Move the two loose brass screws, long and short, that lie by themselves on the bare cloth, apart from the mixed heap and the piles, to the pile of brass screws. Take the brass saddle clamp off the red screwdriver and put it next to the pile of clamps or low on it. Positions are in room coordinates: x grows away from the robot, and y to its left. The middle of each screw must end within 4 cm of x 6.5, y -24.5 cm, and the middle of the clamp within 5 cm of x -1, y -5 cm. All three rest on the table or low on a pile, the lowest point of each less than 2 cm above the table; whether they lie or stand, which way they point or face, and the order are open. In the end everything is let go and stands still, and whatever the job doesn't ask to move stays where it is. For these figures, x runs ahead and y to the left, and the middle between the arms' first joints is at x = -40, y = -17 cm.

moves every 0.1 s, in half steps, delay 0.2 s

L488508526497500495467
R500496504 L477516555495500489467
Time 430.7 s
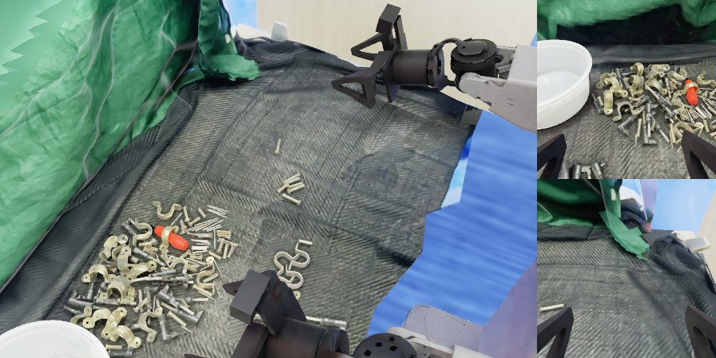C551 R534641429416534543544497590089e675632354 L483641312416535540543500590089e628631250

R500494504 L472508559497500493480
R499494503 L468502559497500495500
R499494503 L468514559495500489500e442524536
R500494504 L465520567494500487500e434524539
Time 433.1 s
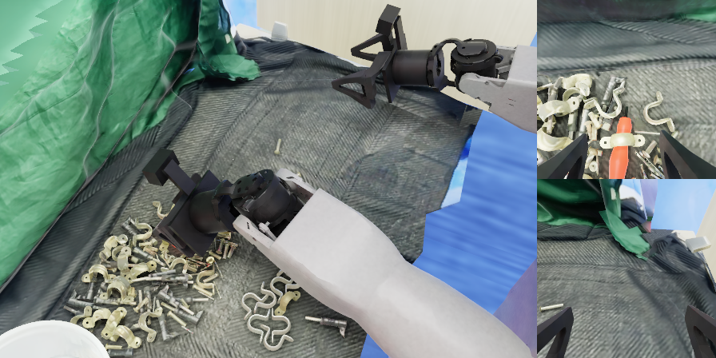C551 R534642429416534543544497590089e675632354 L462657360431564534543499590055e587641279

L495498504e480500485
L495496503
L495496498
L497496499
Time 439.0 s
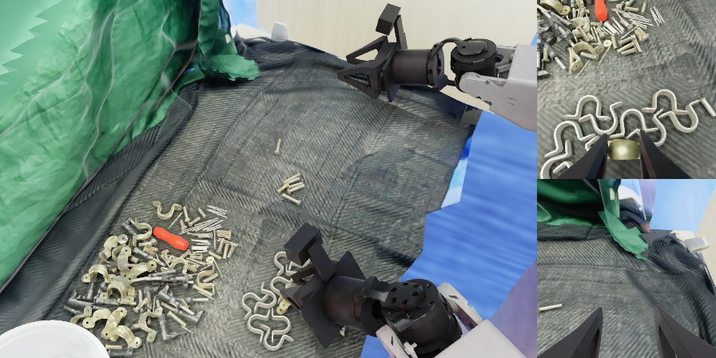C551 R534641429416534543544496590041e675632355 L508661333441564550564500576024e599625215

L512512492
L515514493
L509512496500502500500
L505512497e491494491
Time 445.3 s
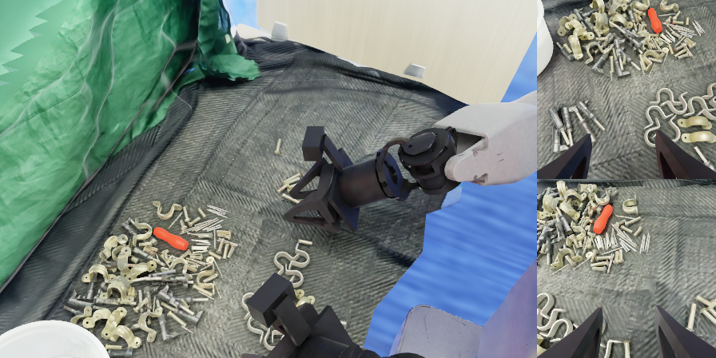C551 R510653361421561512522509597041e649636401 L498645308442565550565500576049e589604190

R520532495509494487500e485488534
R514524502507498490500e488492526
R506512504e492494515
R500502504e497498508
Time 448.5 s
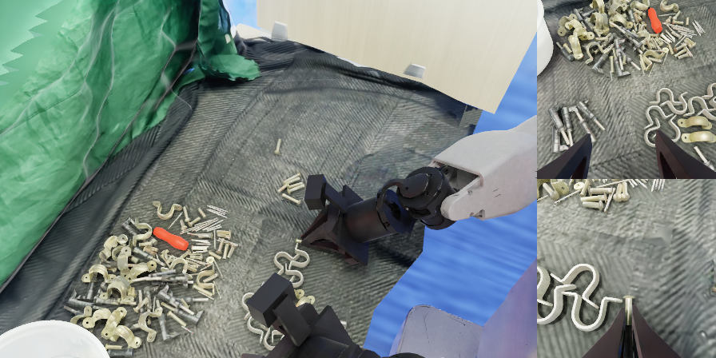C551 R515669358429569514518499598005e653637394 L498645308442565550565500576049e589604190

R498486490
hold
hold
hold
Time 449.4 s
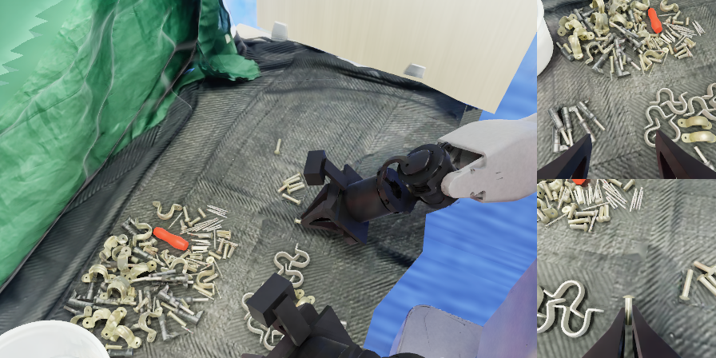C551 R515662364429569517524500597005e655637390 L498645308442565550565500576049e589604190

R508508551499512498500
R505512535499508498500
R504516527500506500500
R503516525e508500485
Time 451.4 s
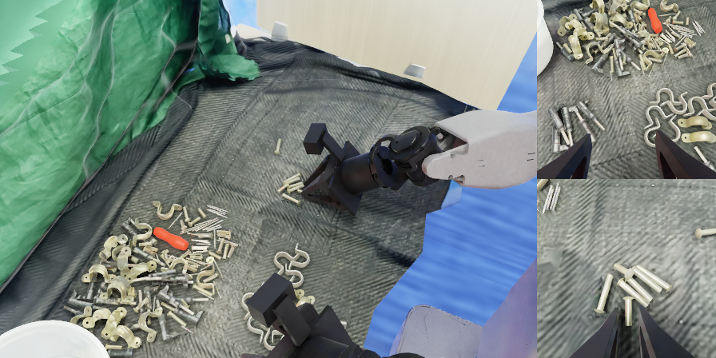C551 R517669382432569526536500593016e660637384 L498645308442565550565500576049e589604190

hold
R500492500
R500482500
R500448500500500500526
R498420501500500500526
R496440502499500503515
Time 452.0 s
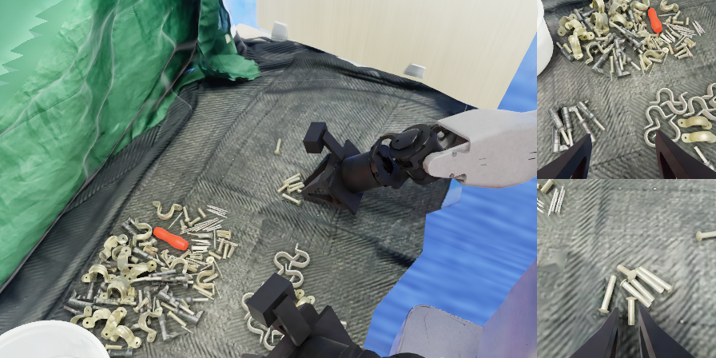C551 R517667381433569526535499594021e660637383 L498645308442565550565500576049e589604190

R496476502
hold
R500502504
R500502504
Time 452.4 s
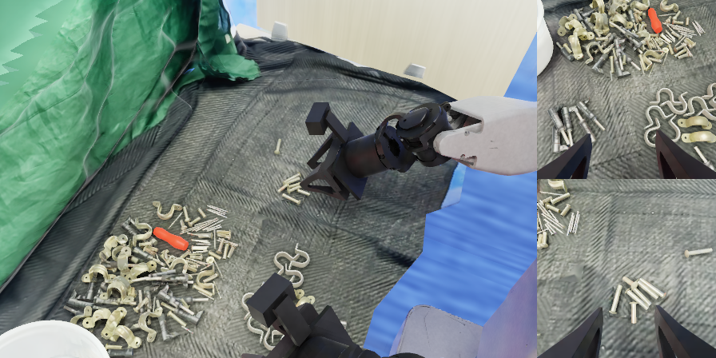C551 R517657380432569525535500594041e659638381 L498645308442565550565500576049e589604190

R500502504
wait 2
R496498502e497500499
R493496503502500504500e497500499
R483490506501498506500e494502501
R473482508502494510500e490502502
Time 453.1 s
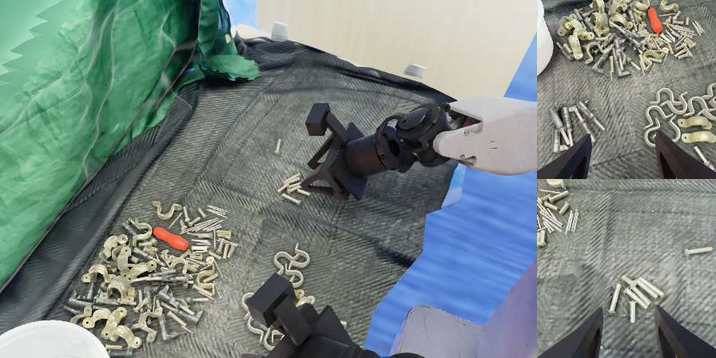C551 R517658381432569525535500594041e659638382 L498645308442565550565500576049e589604190

R465476510504492514500e486502502
R459470510504492518500e484504503
R453466508505490520500e481504502
R450462510507488521500e478504501
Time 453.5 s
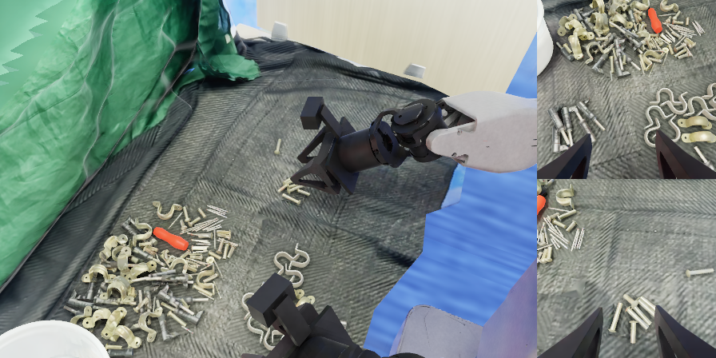C551 R512655382426563523530501595041e658638382 L498645308442565550565500576049e589604190

R447458509510484522500e477504502
R445456506512480521500e475504503
R447454505514478520500e473504504
R448452502516476521500e471504505
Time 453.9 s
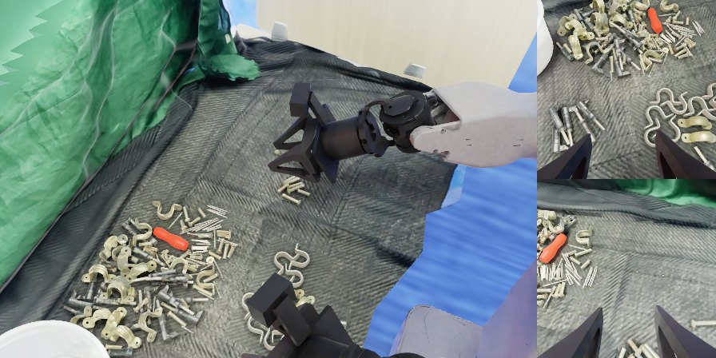C551 R502648383415550517519499598041e654639383 L498645308442565550565500576049e589604190

R451454499518474520500e470504503
R455460494518470516500e470504503
R461466492521468512500e469504504
R464472490525468511500e468504506
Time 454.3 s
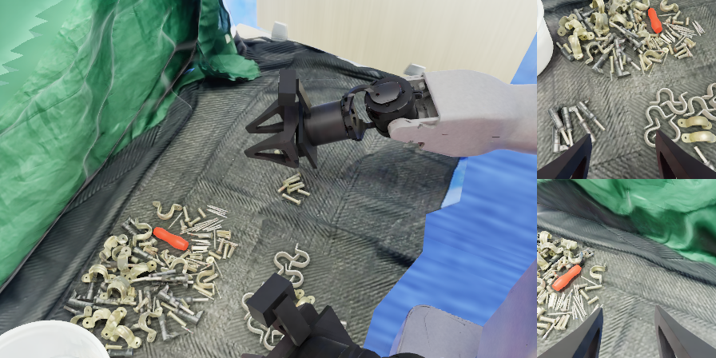C551 R492639383407536504500489599041e649639384 L498645308442565550565500576049e589604190

R471482489528466507500e467502504
R478492490529466502500e467502504
R482502495530466497500e467502504
R488512497532466492500e465502505
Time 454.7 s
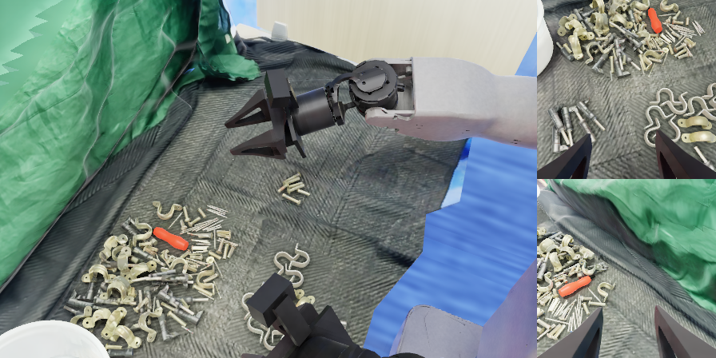C551 R486636380406532486476471593041e644640385 L498645308442565550565500576049e589604190

R494522505532468487500e465500505
R501528511532468483500e467500504
R508536518533472480500e469500504
R512538525532474479500e469500504
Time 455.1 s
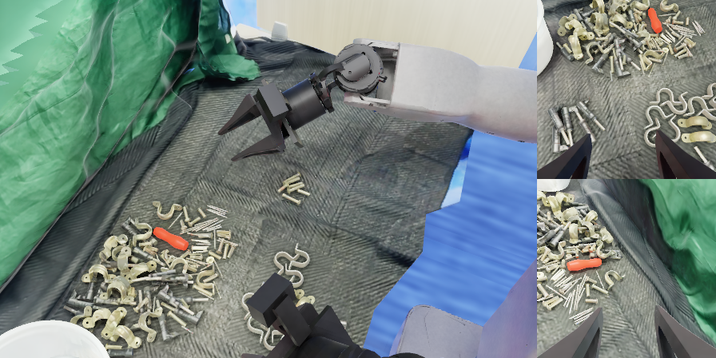C551 R486640380415544471451454574041e638640386 L498645308442565550565500576049e589604190

R521542530530476475500e471500505
R523540540529480471500e471498505
R527538545526484470500e471498505
R528534546524486471500e473498504
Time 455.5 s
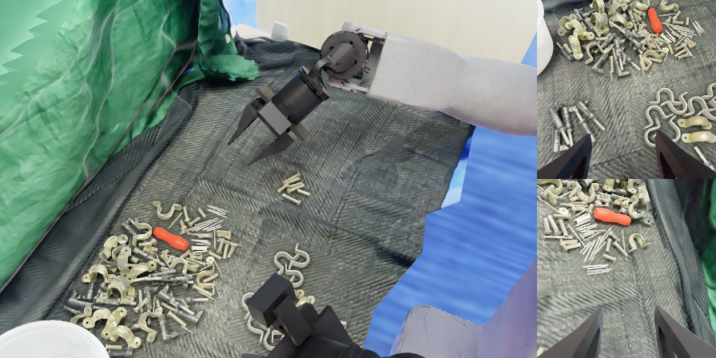C551 R490650385432566469430451551041e632640387 L498645308442565550565500576049e589604190

R531530547522488472500e477498502
R533526547520490473500e478498501
R530520546519492476500e481498502
R527514540516494477500e481498502
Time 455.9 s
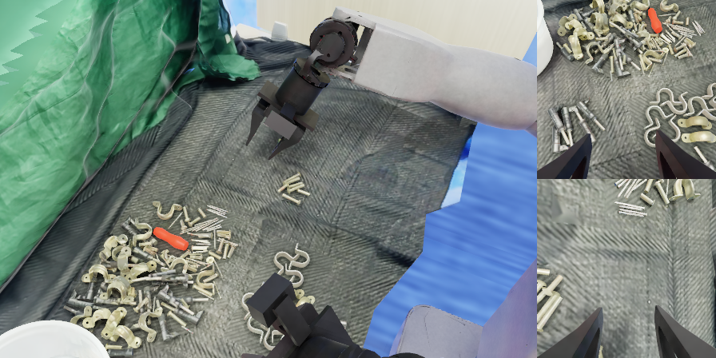C551 R498658395451584476415461535041e628640388 L498645308442565550565500576049e589604190

R525510535513498481500e483498501
R520506528510498484500e487498501
R514504520508498488500e489498501
R506500513504500494500e493500499
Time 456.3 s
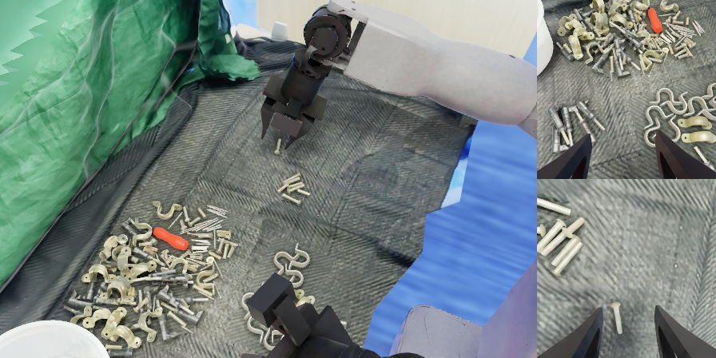C551 R504662403466593484408472528041e625639389 L498645308442565550565500576049e589604190

R500496504e495500498
hold
hold
hold
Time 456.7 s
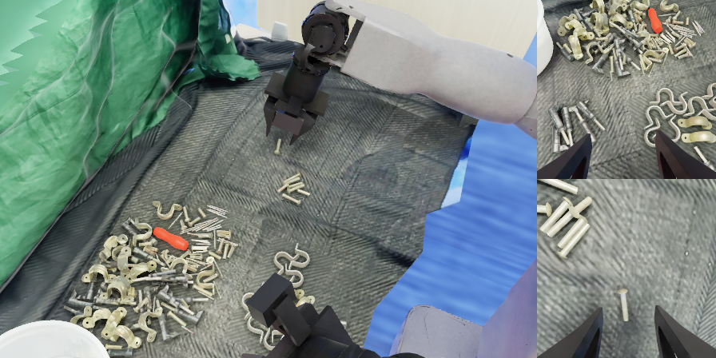C551 R506662406470595486407475527041e624639389 L498645308442565550565500576049e589604190

hold
R497520497500500500495
R495540498500498500495
R497536499500500500491
R502524499500500500491e512498521
R502518495500500500491e514496525
R505516502501500497495
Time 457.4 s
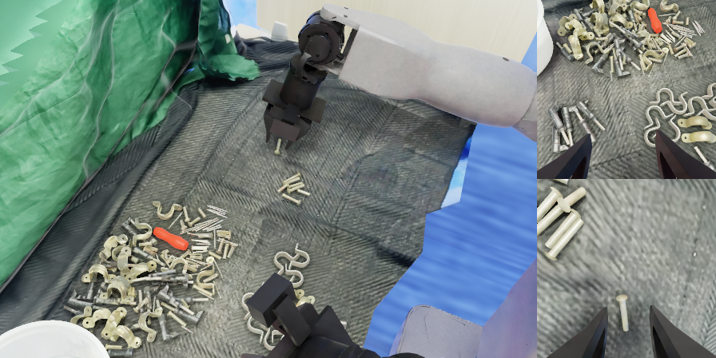C551 R505667406470594486407475527031e624639389 L498645308442565550565500576049e589604190

R502512510
R500508504501500502495
R499508503e507496521
R501508502500500500492e509496524
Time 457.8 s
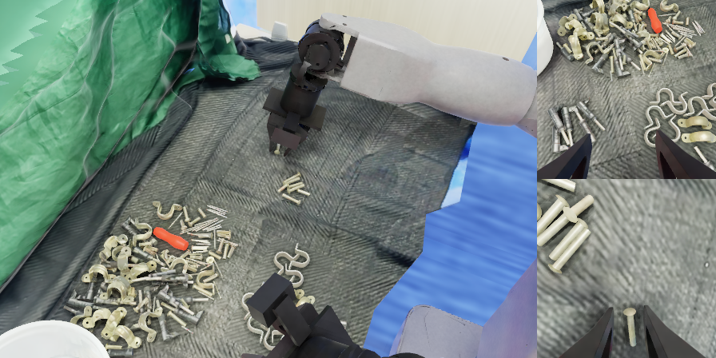C551 R505669405471595486407475526023e625639391 L498645308442565550565500576049e589604190

R505510506501500497494
R501506506502502499492
R500504504502502499494
R500504500500500500495
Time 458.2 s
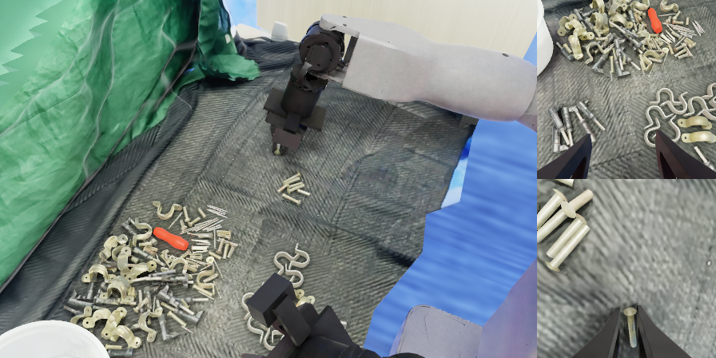C551 R505670405471594485407475526011e626638394 L498645308442565550565500576049e589604190

R500504500500500500495
R500504500500500500495
R500494500500500500506
R500486500
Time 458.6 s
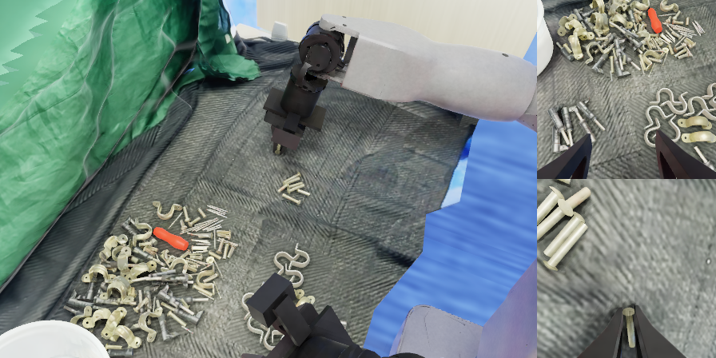C551 R505670405470594486407475527009e626638394 L498645308442565550565500576049e589604190

R500472500
R498458501e498490534
R496466502e500492533
R498482510
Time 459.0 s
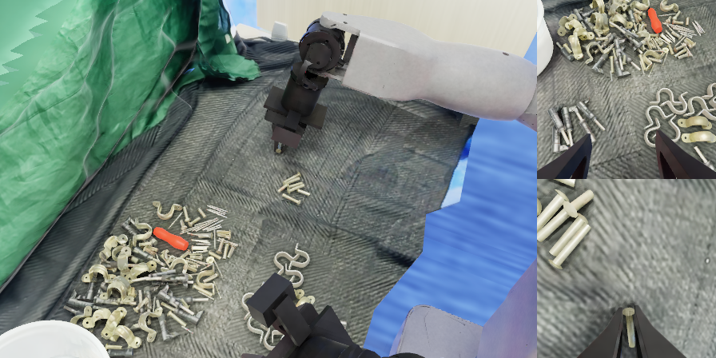C551 R506668405471595486407476527009e626638395 L498645308442565550565500576049e589604190

R500494509
hold
hold
hold
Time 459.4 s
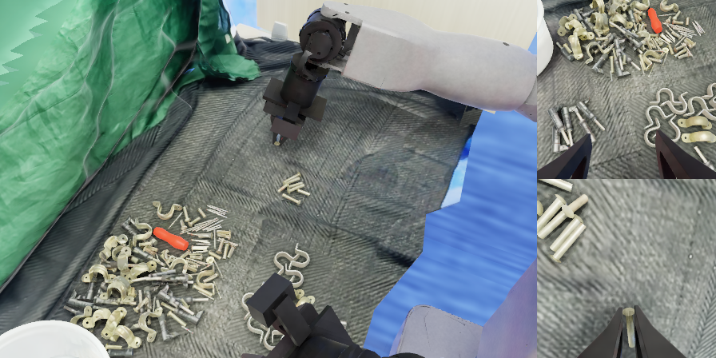C551 R505665406470594486407475527009e627637398 L498645308442565550565500576049e589604190

R517492475
R533486452
R534490449
R537506443e539500504
R537508447e542498509
R536504455
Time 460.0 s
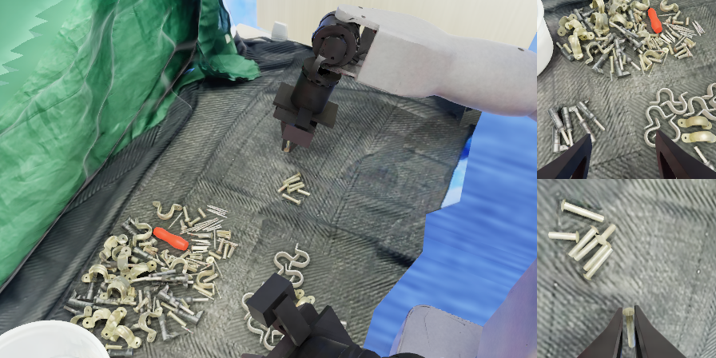C551 R510662398470594486407475527009e631638396 L498645308442565550565500576049e589604190

R522504476
R515510480
R514514478e519496513
R515516475e521494517
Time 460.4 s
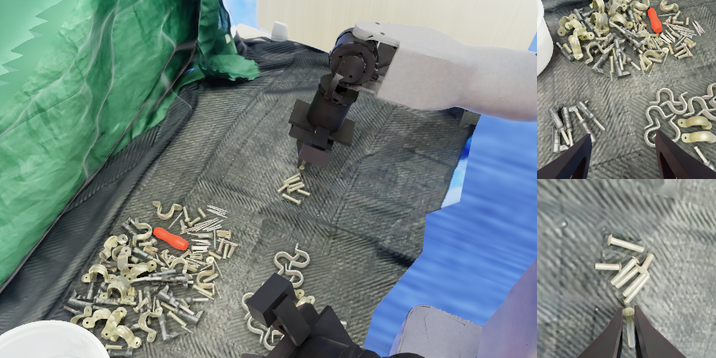C551 R515664390471595486407475527009e637638397 L498645308442565550565500576049e589604190

R519518484
R512512492
R508510490
R508508490
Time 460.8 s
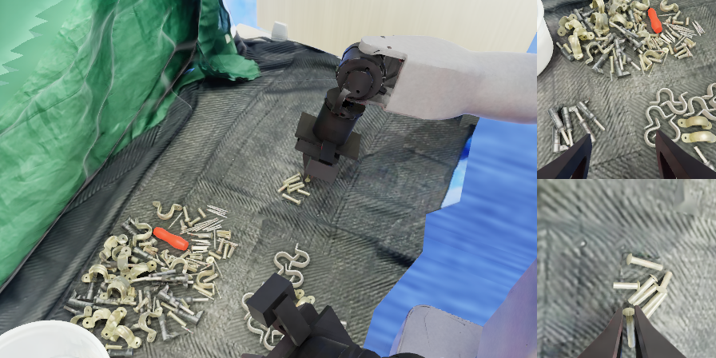C551 R518667386471595486407475526009e640637398 L498645308442565550565500576049e589604190

R508508488e509496515
R505510491e507494519
R503512501
R497504508
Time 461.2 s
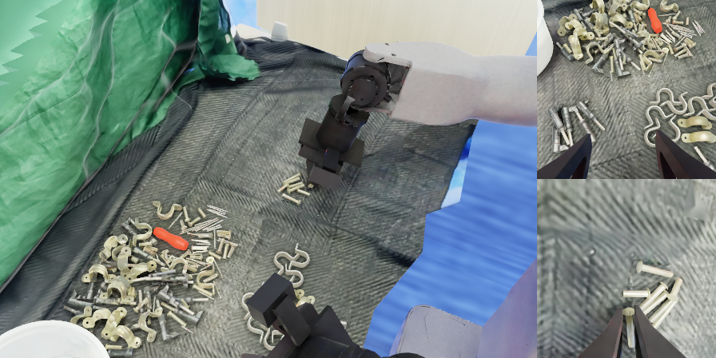C551 R520669383471595486407475526009e641637398 L498645308442565550565500576049e589604190

R497500503
hold
hold
R498500501500500500514
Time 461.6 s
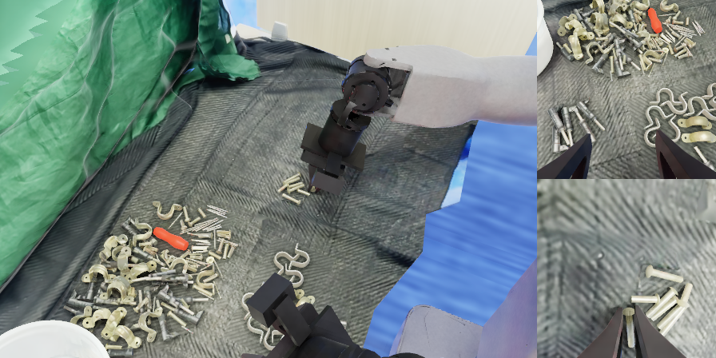C551 R520670383471595486407476526009e642637399 L498645308442565550565500576049e589604190

R498498501500500500506
hold
hold
hold
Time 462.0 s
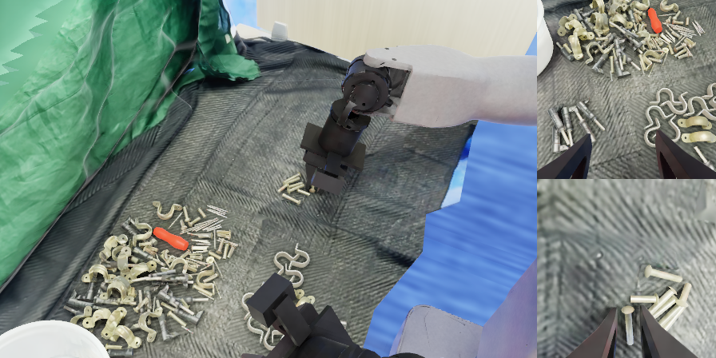C551 R520670384471595486407475526017e642637399 L498645308442565550565500576049e589604190

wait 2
R500492500
R500482500
R498458496500500500527
R495436494501500502527
R485420483502500504515e466490536
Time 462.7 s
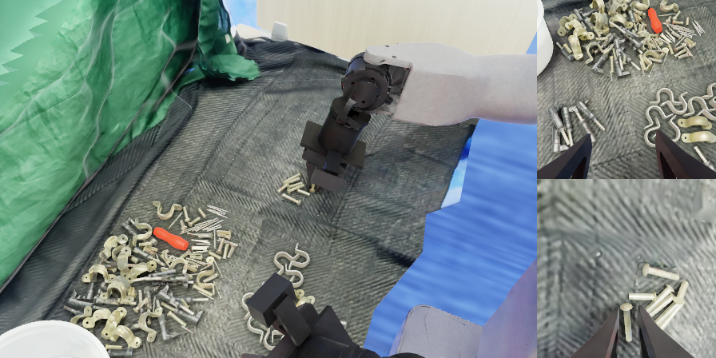C551 R520668383472595486407476527021e641637400 L498645308442565550565500576049e589604190

R480414472e451486542
R485444483
R490476498
hold
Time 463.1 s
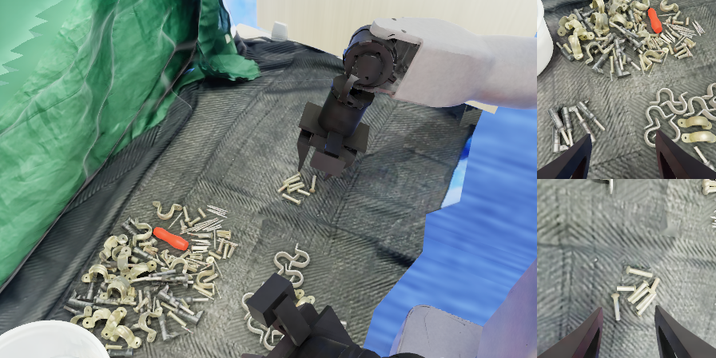C551 R518653380471595486407475527041e636635405 L498645308442565550565500576049e589604190

R505506496
R503504497
hold
hold
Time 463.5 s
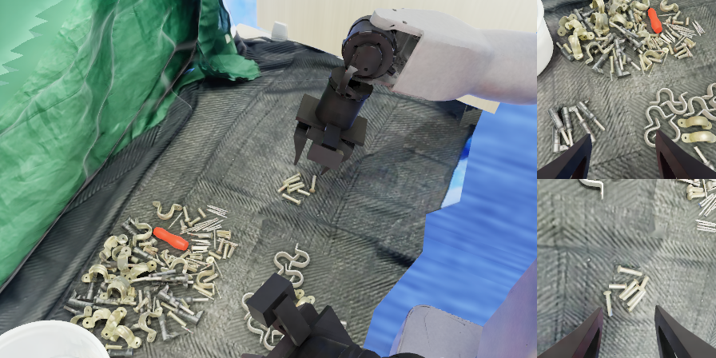C551 R517651380470595487407475527041e634635406 L498645308442565550565500576049e589604190

hold
hold
hold
hold
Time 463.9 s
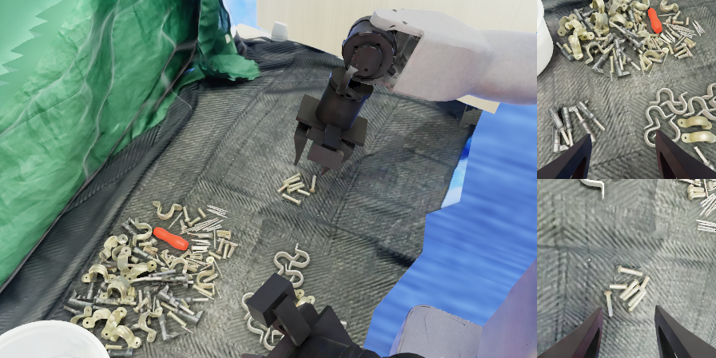C551 R517652380470595487407475527041e634635406 L498645308442565550565500576049e589604190

hold
hold
hold
hold
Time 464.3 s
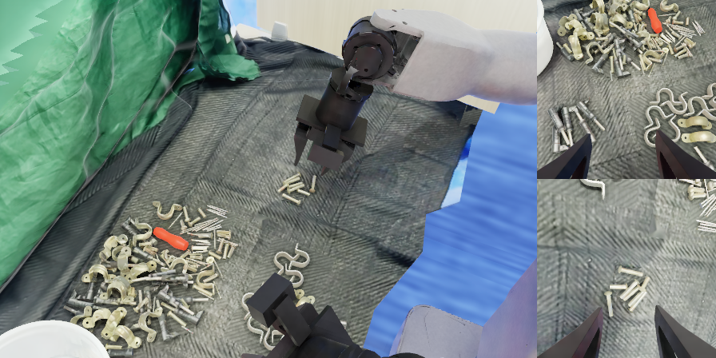C551 R517652380470595487407475527041e634635406 L498645308442565550565500576049e589604190

hold
hold
hold
hold
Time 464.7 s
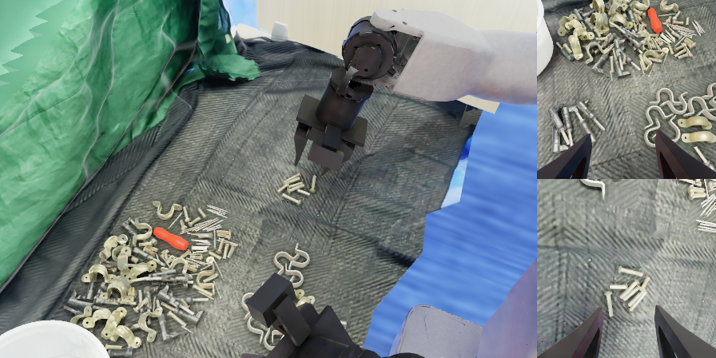C551 R517652380470595487407475527041e634635406 L498645308442565550565500576049e589604190

done
